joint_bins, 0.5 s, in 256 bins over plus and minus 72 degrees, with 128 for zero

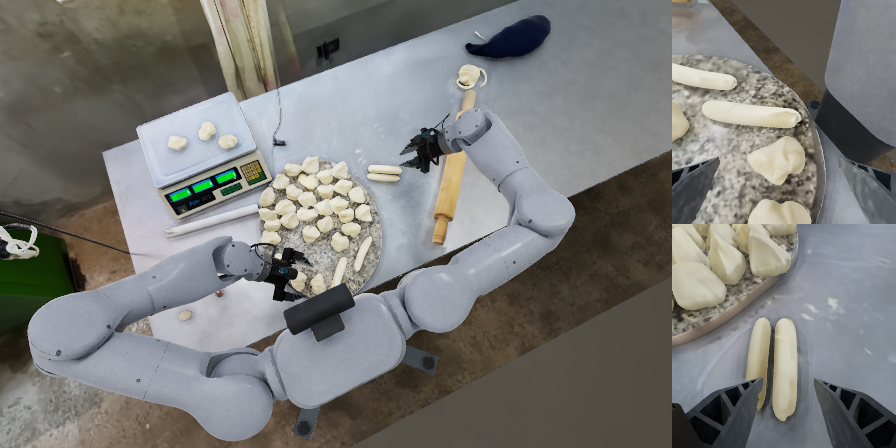R joints 5 -4 -27 -75 50 -1 63, 398 -412 90, 32 56 -76, 87 -50 0, 34. L joints 149 48 -123 -129 -54 -4 -35, 172 21 102, -38 -55 -74, -82 57 0, 81. Camera 42 -20 1044, 25 -11 -96, -42 -91 -1

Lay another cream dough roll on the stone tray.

117 115 122 130 137 123 110 108 144 140 125 131 130 131 143 255
